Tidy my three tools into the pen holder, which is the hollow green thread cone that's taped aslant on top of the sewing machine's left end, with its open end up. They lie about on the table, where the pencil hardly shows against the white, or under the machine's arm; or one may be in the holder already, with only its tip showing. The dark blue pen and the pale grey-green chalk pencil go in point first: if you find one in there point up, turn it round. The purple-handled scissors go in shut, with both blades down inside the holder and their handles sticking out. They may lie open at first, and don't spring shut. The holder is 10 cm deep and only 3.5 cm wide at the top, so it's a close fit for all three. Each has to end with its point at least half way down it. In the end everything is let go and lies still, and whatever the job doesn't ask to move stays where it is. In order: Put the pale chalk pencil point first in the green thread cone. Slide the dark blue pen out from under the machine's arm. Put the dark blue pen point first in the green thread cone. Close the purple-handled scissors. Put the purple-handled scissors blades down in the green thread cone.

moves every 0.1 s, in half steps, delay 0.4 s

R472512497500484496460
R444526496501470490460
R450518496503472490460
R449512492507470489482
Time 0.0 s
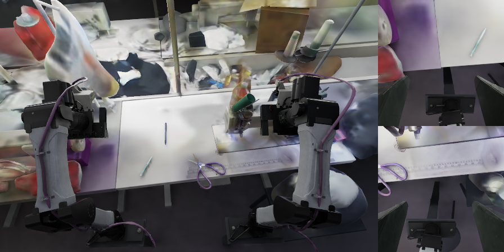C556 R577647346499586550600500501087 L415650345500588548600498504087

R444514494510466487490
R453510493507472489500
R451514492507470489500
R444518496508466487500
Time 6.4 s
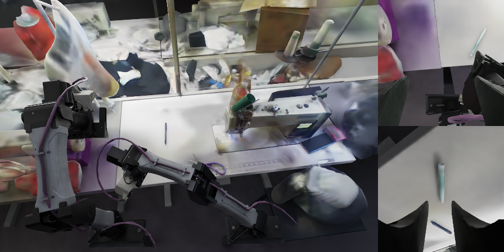C556 R445709333484598509410482540031 L415650345500588548600498504087

R487502486496496504500
R489502489
R491502493
R494502497
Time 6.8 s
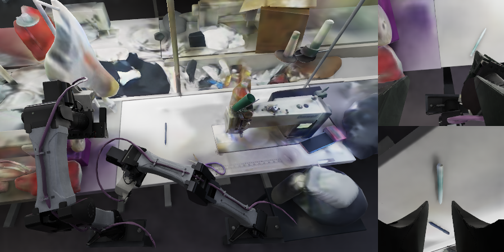C556 R445709333484598508410482539031 L415650345500588548600498504087

hold
hold
hold
hold
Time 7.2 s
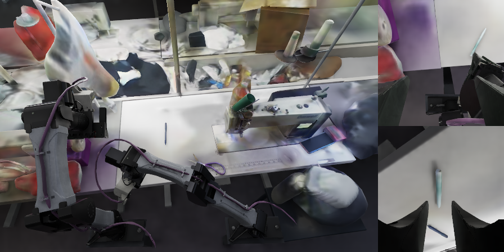C556 R444709331483598507409482538031 L415650345500588548600498504087

R497522508
R497540512500504500500
R498556514
R511554509499504492500
R515554508497504492500
R513546508499504494500
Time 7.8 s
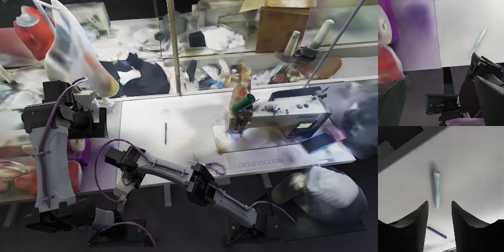C556 R441709332479598508410478537031 L415650345500588548600498504087

R513544508498504496500
R513540506499504494500
R515536506499504494500
R513532506498504496500
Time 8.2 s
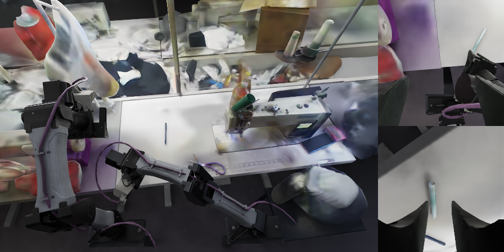C556 R441716332480598507410479537031 L415650345500588548600498504087

R513536506498504496500
R515536506499504494500
R515532506499504494500
R515528506499504494500
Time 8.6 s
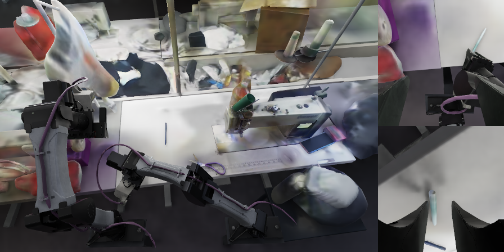C556 R440719332480598507410479537031 L415650345500588548600498504087

R515524506499504494500
R515522506499504494500
R515520506498504496500
R513518506
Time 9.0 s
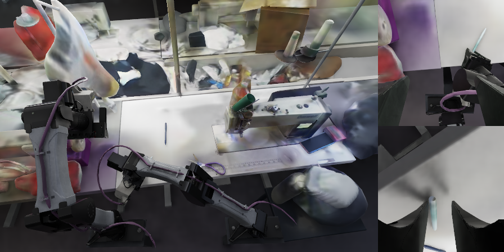C556 R440721332480598507410479537031 L415650345500588548600498504087

R516518504498504496500
R516518504499504494500
R516518504499504494500
R516518504499504494500
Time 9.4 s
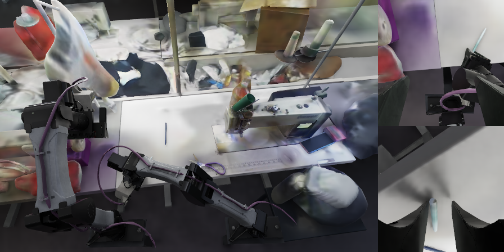C556 R440722333480598507410479537031 L415650345500588548600498504087

R516518504499504494500
R516518504499504494500
R516518504499504494500
R516518504498504496500
R516512504498504496470
R516506504499504494470
R510504503498502496487
R500500500500500500500
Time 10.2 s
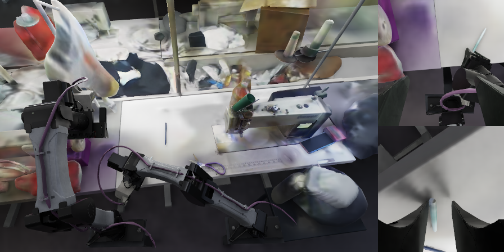C556 R440722333480598508410479537031 L415650345500588548600498504087

R500500500
hold
hold
R512470499500504500496
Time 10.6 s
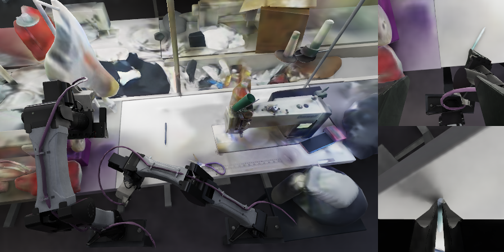C556 R441722333481598508410480538006 L415650345500588548600498504087

R520438500502508500496
R543422509505522507496
R558406521512536516496
R567392532518548522496
R566382538521554527496
R564382536521556527496
R567388532521556527496
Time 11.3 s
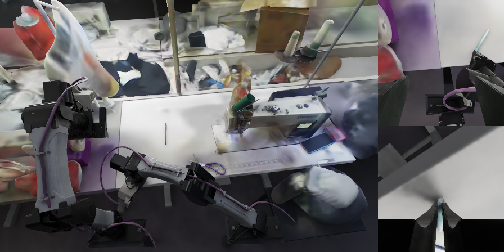C556 R447721331484599507412483544006 L415650345500588548600498504087

R565392532521556527496
R567394530521556529496
R565392530521558529496
R565390528521558531496
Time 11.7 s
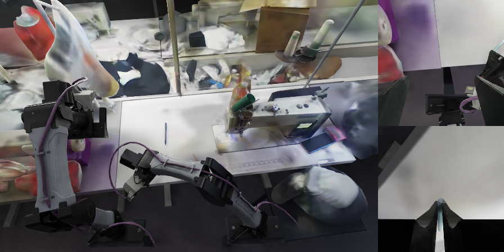C556 R459711335479596519427472563006 L415650345500588548600498504087

R563390527523558531496
R564390525523556531496
R564390525522556533496
R564392523522556533496
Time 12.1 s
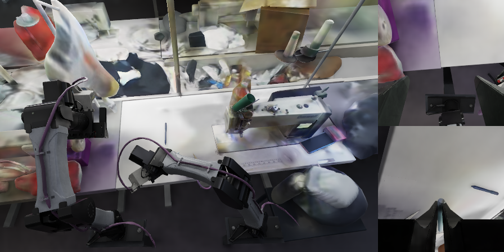C556 R470701338478592531448462577006 L415650345500588548600498504087

R564392521522556535496
R564394519522556535496
R568394518522556533496
R571396516522556533496
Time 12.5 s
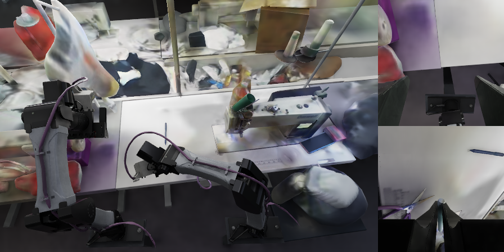C556 R479691340478587543474452584006 L415650345500588548600498504087

R573396516524556533496
R573398514524556533496
R575398515524556533496
R575398513524556535496
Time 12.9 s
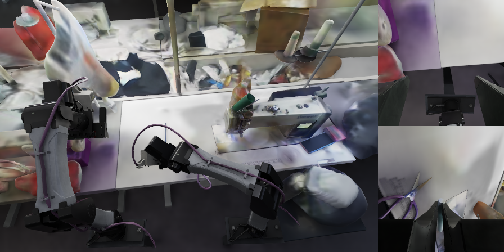C556 R488680342479581555502444583006 L415650345500588548600498504087

R573394514526554537496
R571388514528554539496
R571384516530554540496
R569378516531554542496
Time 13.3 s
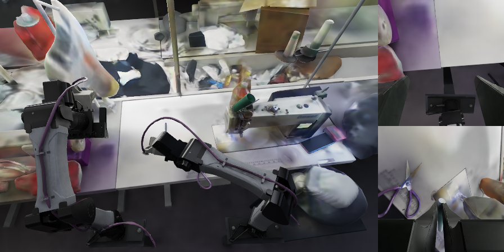C556 R498670343485574565528440575006 L415650345500588548600498504087

R568374518535552544496
R571374516535552544496
R575376515535552544496
R575378515535552544496
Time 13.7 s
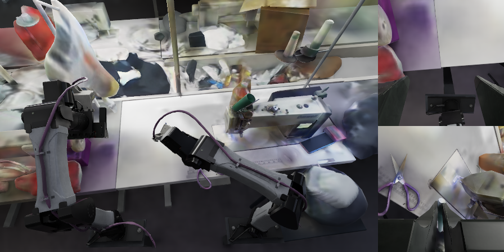C556 R507662345494568573552439561006 L415650345500588548600498504087

R577380513537550543496
R579382513537550543496
R581382511539548543496
R583384512539548543496
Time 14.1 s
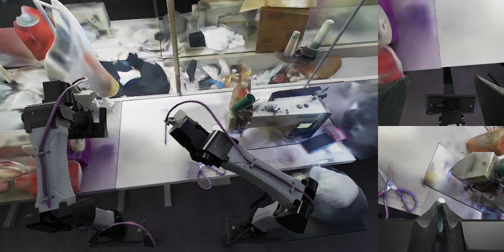C556 R516651347502559581572444540006 L415650345500588548600498504087

R585386510539548543496
R585388510542548541496
R588392508542546541496
R588392508542546541496
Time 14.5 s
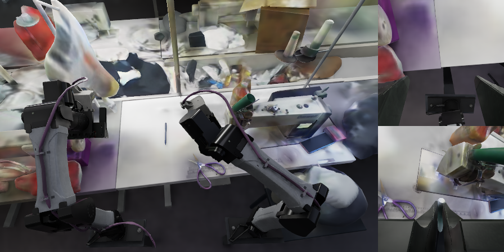C556 R525641350511550586587453516006 L415650345500588548600498504087

R589390510544544541496
R587392510546544541496
R590396508546542540496
R590398508546542540496
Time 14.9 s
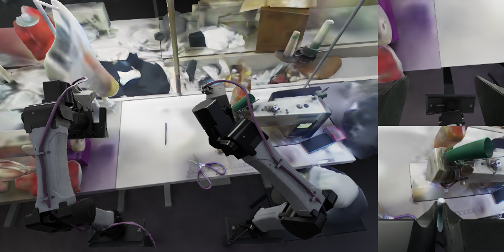C556 R536633354523542588594466491006 L415650345500588548600498504087

R592400509546542538496
R592402509548540538496
R594404509548538536496
R594408507546538534496
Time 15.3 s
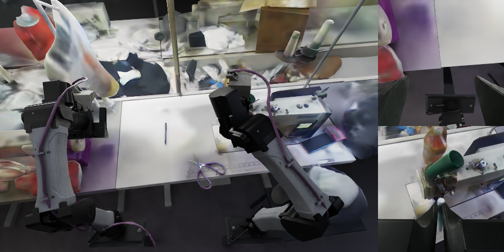C556 R546624359535533588594485468006 L415650345500588548600498504087

R592412507546536534496
R584414508547534532496
R560430501537524524496
R548440502534520522496
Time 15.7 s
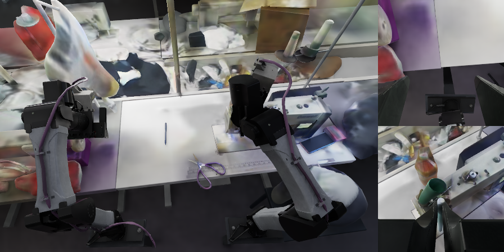C556 R559617365548524584586507449006 L415650345500588548600498504087

R544446505532518520496
R546446505532516520496
R538448502530514518496
R525450495525508513496
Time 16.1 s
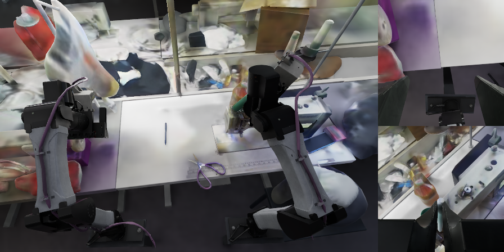C556 R569612369558517579576525439006 L415650345500588548600498504087

R513462491519506508496
R505468491517504508496
R505476491515504506496
R503486490513504506496
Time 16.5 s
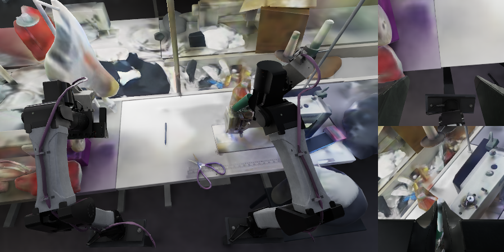C556 R575610372564514576569535436006 L415650345500588548600498504087

R503492488511504505496
R504488486511506505496
R506478483514506504496
R508472479514506504496
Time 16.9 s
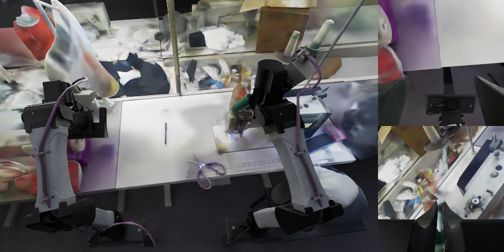C556 R575611374563513576568539437006 L415650345500588548600498504087

R511472475510506503496
R511466473512506503496
R511466473512506503496
R511466473512506501496
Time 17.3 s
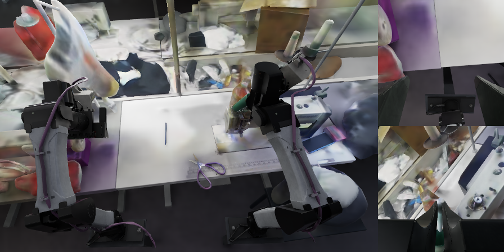C556 R574614376564513576567539437006 L415650345500588548600498504087

R511468475510504501496
R508474481508502501496
R503486490
R498494500
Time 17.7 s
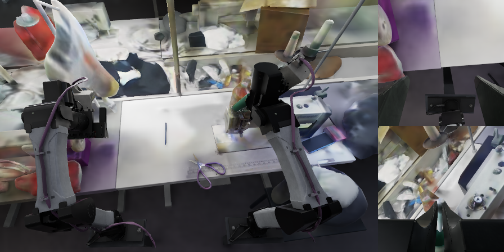C556 R575613375565512575566540437006 L415650345500588548600498504087

R498498504
R498498504
R498498504
R498500504
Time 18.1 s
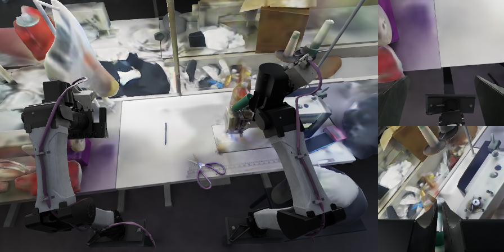C556 R576610372566510575565543437006 L415650345500588548600498504087

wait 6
R493510505
R489518507
R485530508496498502496
R485544508492500501496
R483556510494500501496
R478568514494502501496
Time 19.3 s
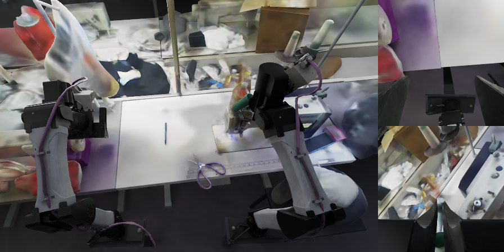C556 R575609373565508575565545439006 L415650345500588548600498504087

R477574511494502501496
R479568508
R481564506
R486558502
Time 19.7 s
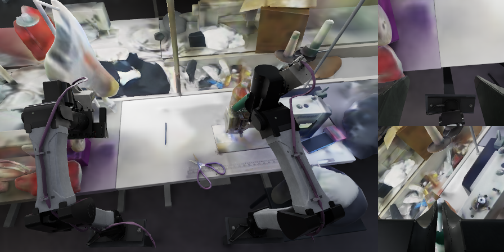C556 R572614375564510577566543439006 L415650345500588548600498504087

R490550501500506502496
R496538498498506500496
R496534496498506500496
R496532498
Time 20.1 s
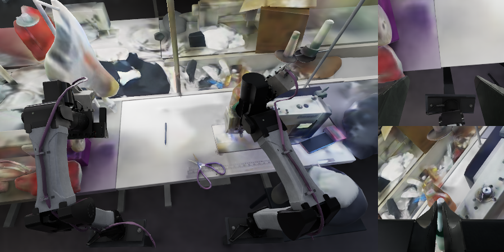C556 R568623377563511577567543439006 L415650345500588548600498504087

R496536498
R496536500
R494536499
R494536501
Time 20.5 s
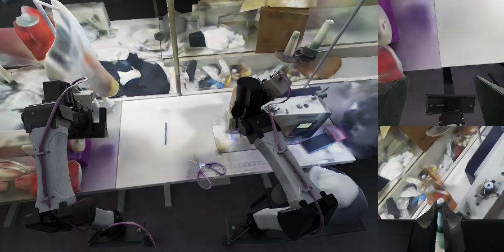C556 R566626378564510576566543439006 L415650345500588548600498504087

R494534501
R496530502
R498528500
R498526500
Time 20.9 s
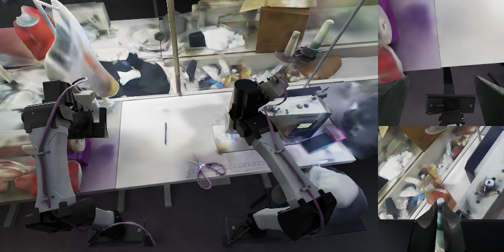C556 R565628378564510576566543439006 L415650345500588548600498504087

R498524500
R498524500
R498522500
R500518500
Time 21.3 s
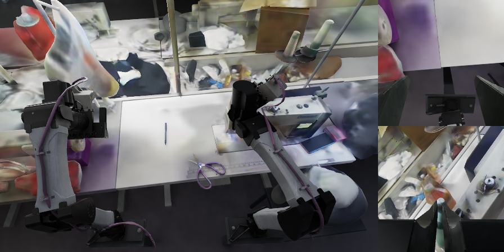C556 R565629378564510576566543438006 L415650345500588548600498504087

R500512498
R502506498
hold
hold
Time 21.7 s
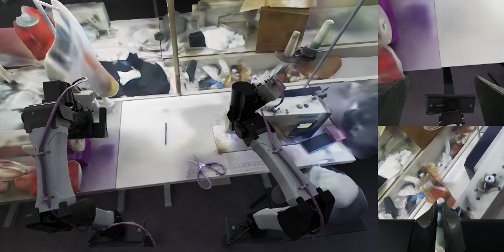C556 R565631378564511576566543438006 L415650345500588548600498504087

hold
R500500498500500500514
R500500500500500500513
R500500500500500500510
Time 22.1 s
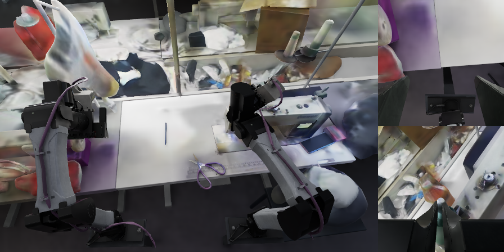C556 R565632378565511575565543438006 L415650345500588548600498504087

hold
hold
hold
hold
hold
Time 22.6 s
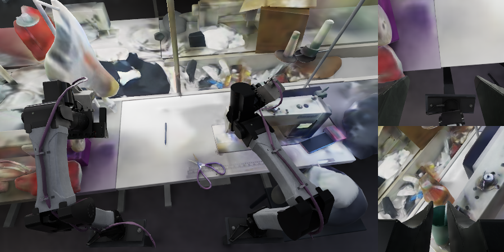C556 R565632378565511575565543437018 L415650345500588548600498504087

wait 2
R488480479498496500521
R477458455496494500521
R456470459494490499512
R447470472504488504500
R442492483502488504500
R439514489496488504500
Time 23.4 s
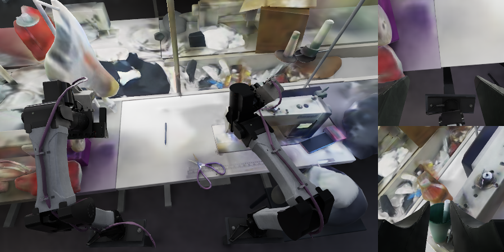C556 R563635376564515576568536436038 L415650345500588548600498504087

R436526495494488501500
R433534502492486501500
R433538502490486501500
R434544500488484499500
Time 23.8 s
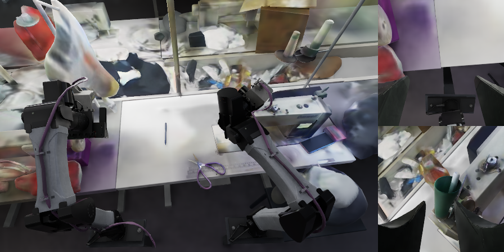C556 R552636372557518580573533441038 L415650345500588548600498504087

R431544502488484501500
R429546502486482500500
R427550506486482500500
R425548507486480502500
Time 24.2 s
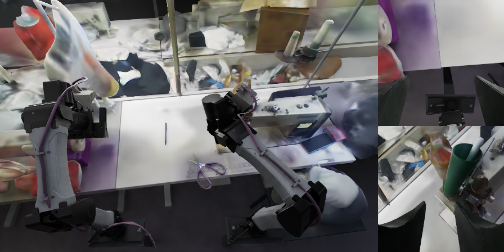C556 R541644372550522584579528445038 L415650345500588548600498504087

R425546507486480502500
R425544507486478502500
R423542507486478502500
R422540509486478502500
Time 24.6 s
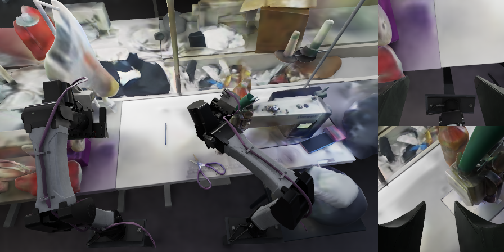C556 R530653373544528586584521450038 L415650345500588548600498504087

R420538513485478504500
R420538513483478504500
R420538513484478502500
R420540513484478502500
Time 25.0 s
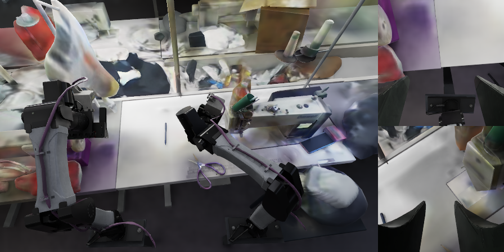C556 R519664373536536586589514457038 L415650345500588548600498504087

R420542513484476500500
R422544513482476500500
R420544515482474500500
R420544517482474500500
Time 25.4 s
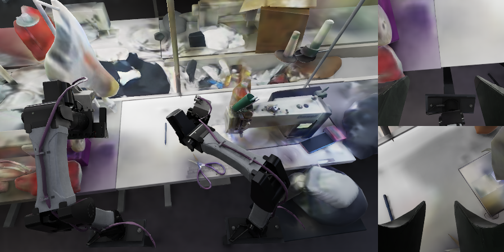C556 R508673375528543586593510465038 L415650345500588548600498504087

R422544517482474500500
R420546517482474500500
R420546517482474498500
R420548517482472498500
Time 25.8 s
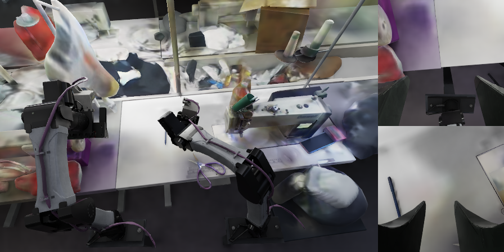C556 R498683377520551583596505474038 L415650345500588548600498504087

R422548517480472498500
R428544516480474498500
R444526514486478500500
R450520512490480501500
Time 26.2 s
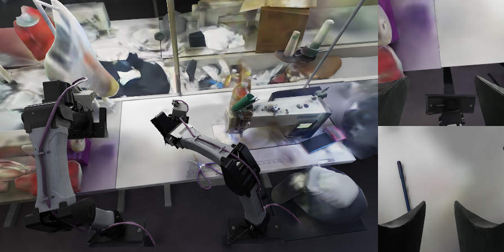C556 R487693380512559580599502484038 L415650345500588548600498504087

R454514511492482501500
R458514513492484499500
R463516510490486499500
R467514508492488499500
